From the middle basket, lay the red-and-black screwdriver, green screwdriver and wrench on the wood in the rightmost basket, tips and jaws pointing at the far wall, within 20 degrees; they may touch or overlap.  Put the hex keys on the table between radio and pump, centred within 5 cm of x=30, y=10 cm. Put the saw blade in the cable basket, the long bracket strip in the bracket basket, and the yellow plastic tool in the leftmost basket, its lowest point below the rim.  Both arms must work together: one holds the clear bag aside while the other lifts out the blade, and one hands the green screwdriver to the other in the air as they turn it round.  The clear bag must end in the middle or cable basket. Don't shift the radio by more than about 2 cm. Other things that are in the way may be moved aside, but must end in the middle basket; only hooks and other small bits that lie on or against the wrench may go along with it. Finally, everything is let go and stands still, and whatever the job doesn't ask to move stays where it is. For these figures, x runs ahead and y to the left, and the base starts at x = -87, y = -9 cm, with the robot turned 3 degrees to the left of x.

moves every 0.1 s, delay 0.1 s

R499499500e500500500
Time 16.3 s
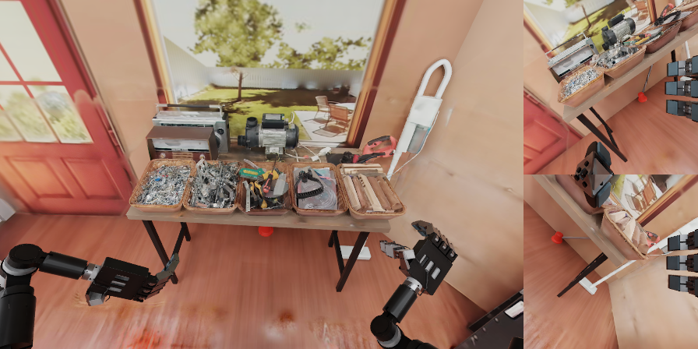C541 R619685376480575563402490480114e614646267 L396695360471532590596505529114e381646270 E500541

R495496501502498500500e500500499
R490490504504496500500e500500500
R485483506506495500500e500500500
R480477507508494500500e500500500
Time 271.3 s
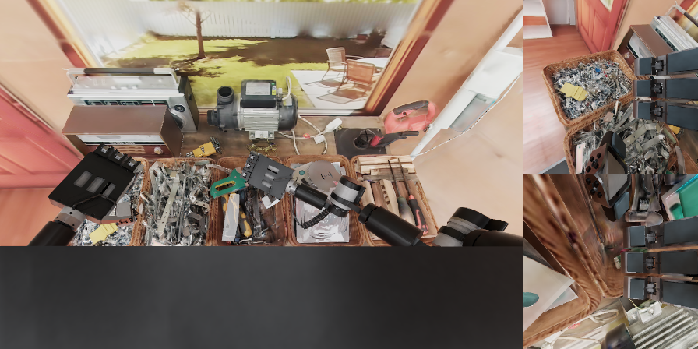C563 R502709348525589539542526413017e601641271 L412653309462592495466491594041e334613268 E500563

R501506499
R500503499
R499502500
R498503500
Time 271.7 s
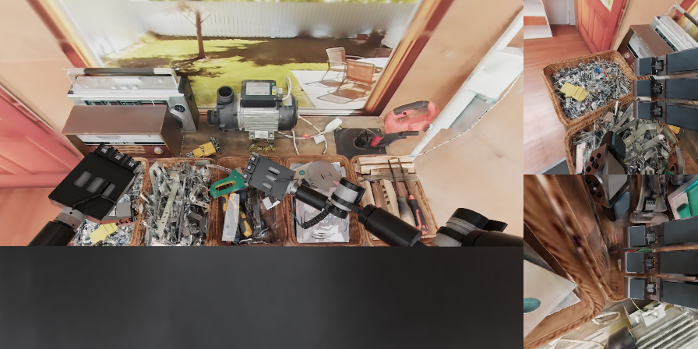C563 R503711348525589539542526413017e600641271 L412653309462592495466491594041e334613268 E500563

R498502500
R497500500
R497500501
R497501501
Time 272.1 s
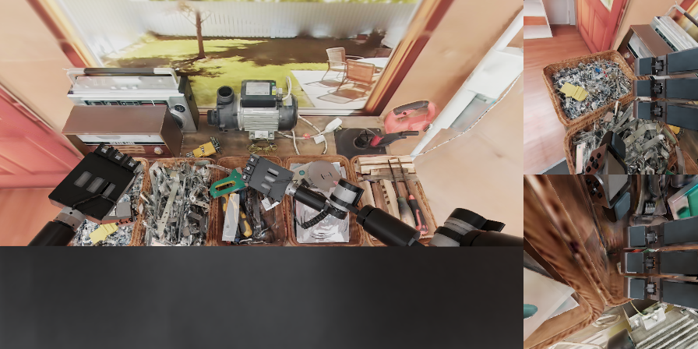C563 R502711347525589538542526413016e599641271 L412653309462592495466491594041e334613268 E500563

R497500501
hold
R498500500
R498500500
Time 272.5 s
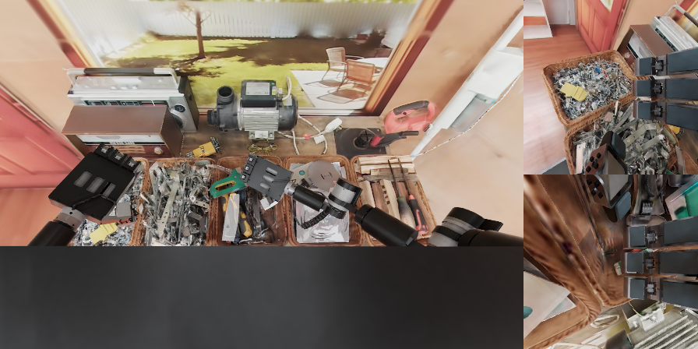C563 R501711348525589538542526413016e598641272 L412653309462592495466491594041e334613268 E500563

R498500501
R498500501
R497500500
R498500500
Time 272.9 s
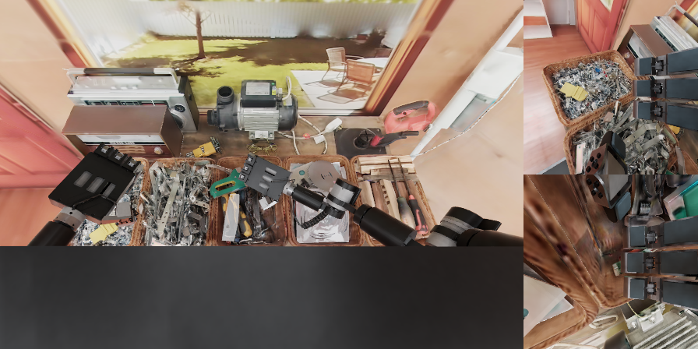C563 R500712348525589538542526413016e597641272 L412653309462592495466491594041e334613268 E500563

R498499501
R498499501
R498500500
R497500500
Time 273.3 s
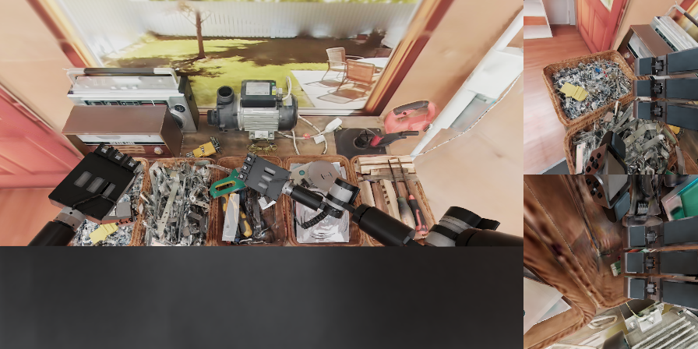C563 R499711348525589538542526413016e596640272 L412653309462592495466491594041e334613268 E500563

R498499501
hold
hold
hold
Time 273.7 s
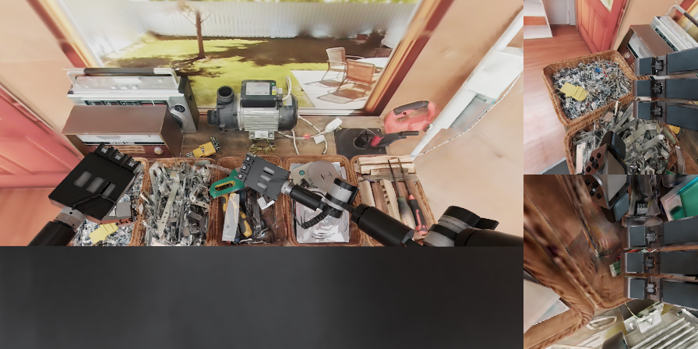C563 R499711348525589538542526413016e596640272 L412653309462592495466491594041e334613268 E500563

hold
R499498500500499501500
R498495500500499502500
R497493500499499503500
R496492500499499504500
R496492501499499504500
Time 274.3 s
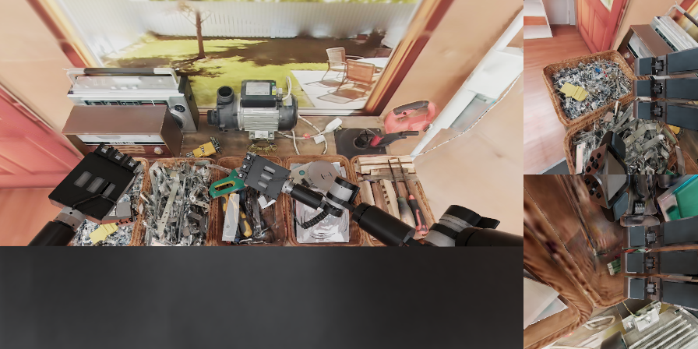C563 R498710348522590538542526413017e596640273 L412653309462592495466491594041e334613268 E500563

R495492500499499504500
R498496500
hold
hold
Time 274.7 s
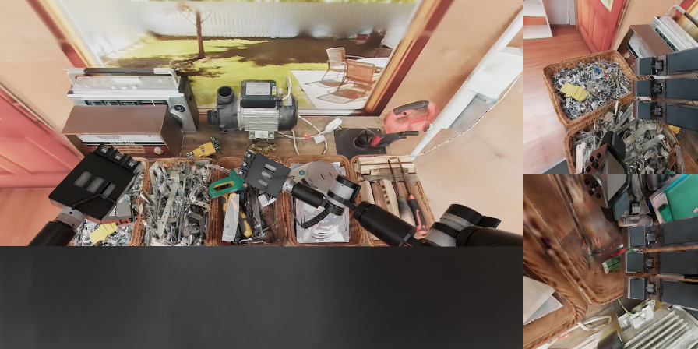C563 R497708348518591537542527413017e597640273 L412653309462592495466491594041e334613268 E500563

hold
R500502500
R500503500501500498500
R500504501501501497500
R500504501500501497500
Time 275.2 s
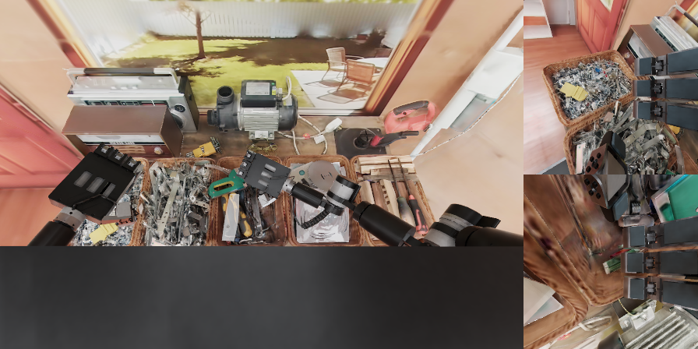C563 R497708348519591537542527413017e596640273 L412653309462592495466491594041e334613268 E500563

R499502500
R500502500
R500503500501500499500
R500502500501501498500
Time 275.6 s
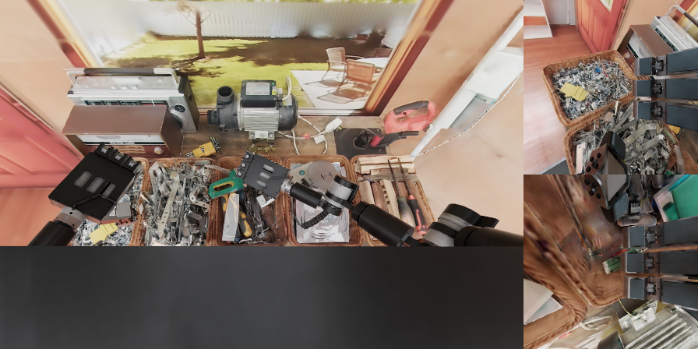C563 R497709348521590538542527413017e595640273 L412653309462592495466491594041e334613268 E500563

R500502500
R500503500500500498500
R500503501
R500502501
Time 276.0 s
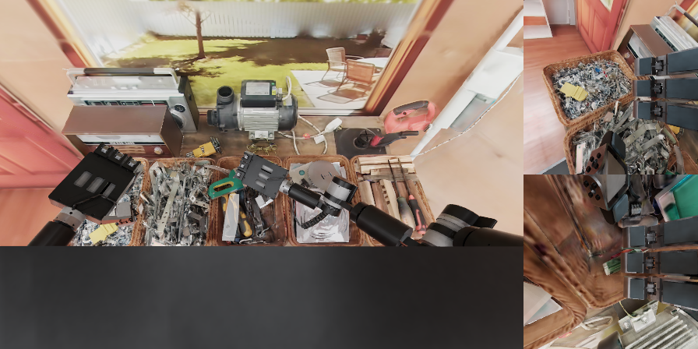C563 R497710348523590538542526413016e595640273 L412653309462592495466491594041e334613268 E500563

hold
R500502500501501499500
R500503501
R499503500
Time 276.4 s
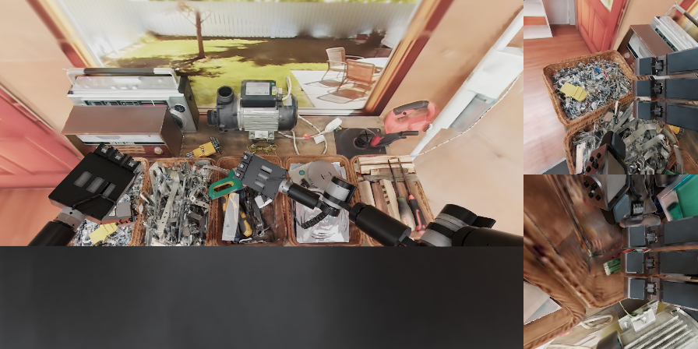C563 R497710349524589539542527413016e594640273 L412653309462592495466491594041e334613268 E500563

hold
R499500500
R498500501
R498500501
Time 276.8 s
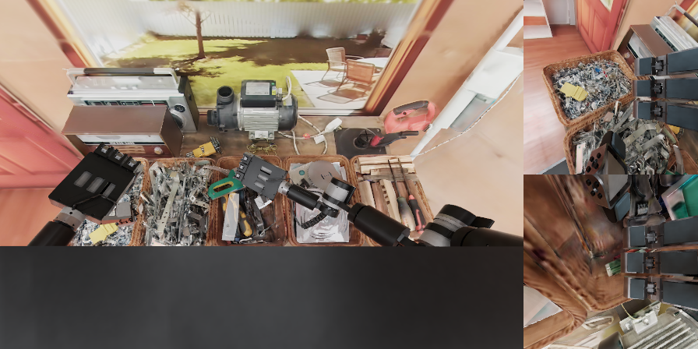C563 R497711349525589539542526413016e593640273 L412653309462592495466491594041e334613268 E500563

hold
hold
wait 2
R501494499 L500500500500500500510
R503489499 L500500500500500500510
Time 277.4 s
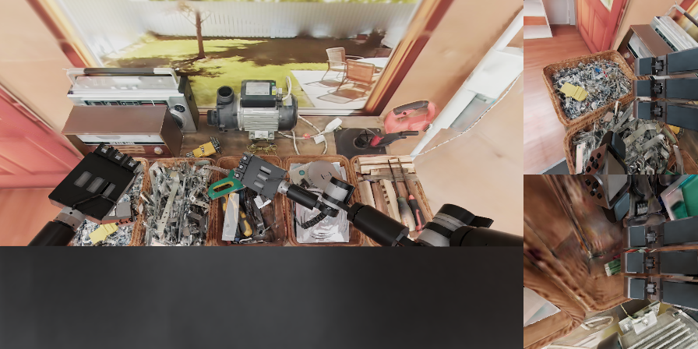C563 R496711349525589539542526413016e593640273 L412653309462592495466491594045e334613268 E500563

R504487499
R505488499 Le503500509
R506488500 Le503500511
R505488500500500499500
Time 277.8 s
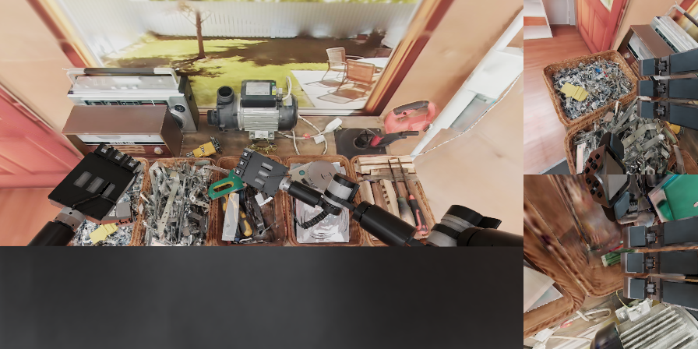C563 R497705349524589539541527413017e598641273 L411653308462592495466491594051e334613269 E500563

R505488499
R505491500
R507492500500499499510 L500500500500500500510
R510491499500499499510 L500500500500500500510e503500510
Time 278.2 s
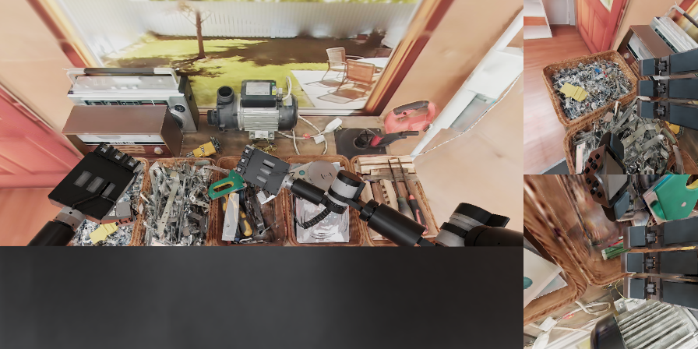C563 R499700348525589538542526413020e604641274 L412653309462592495466491594055e335613271 E500563

R512492500 Le504500511
R511492500
R512492500500499499500
R512491500
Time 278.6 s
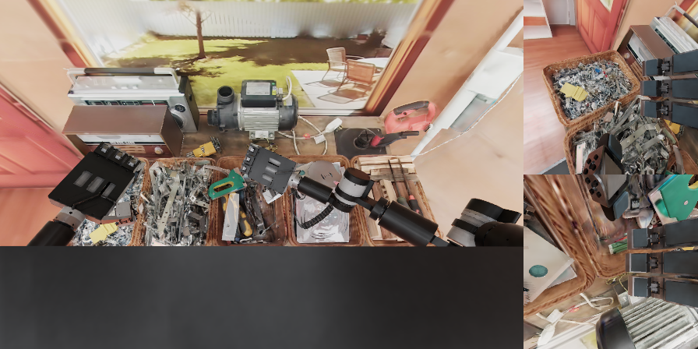C563 R503697348525589539543525413026e612640276 L412653309462592495466491594061e336613273 E500563

R513491501
R509493501501500499500 Le504500509
R510493500501499499510 L500500500500500500509e504500511
R511492499500499499510 L500499501500500499509
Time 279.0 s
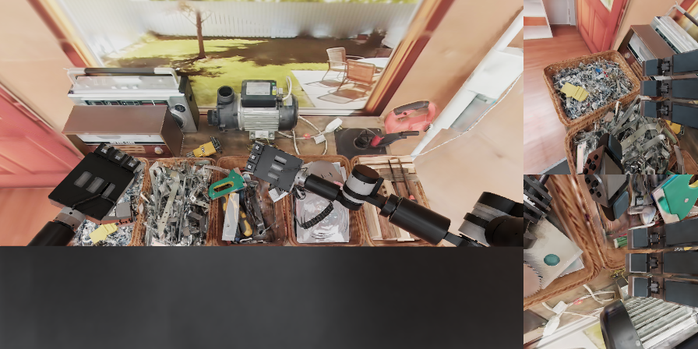C563 R508693348526588540544526414030e618638279 L411653308462592495466491594064e336613275 E500563

R512492501
R512492501
R513492500
R512492499500499499500 Le505502508
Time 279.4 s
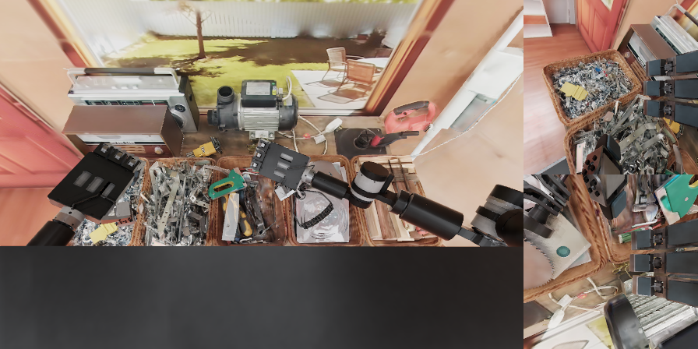C563 R512689347526588540545525414035e625636282 L412653308463593495466492594069e336613276 E500563

R511492500 Le506502510
R510493501
R509494500500500499510 L500500501500499500506
R509494500500499499510 L500500501500499500506
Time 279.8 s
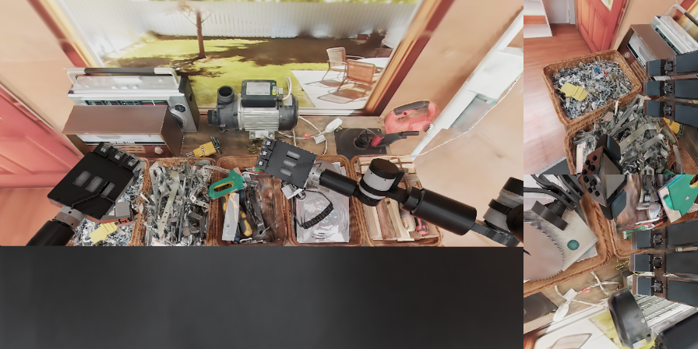C563 R516686347526588540546525415039e631633285 L411653308463593495466492594072e337613279 E500563

R508494501
R508496500
R507496500 Le505501509
R506496500 Le505501511
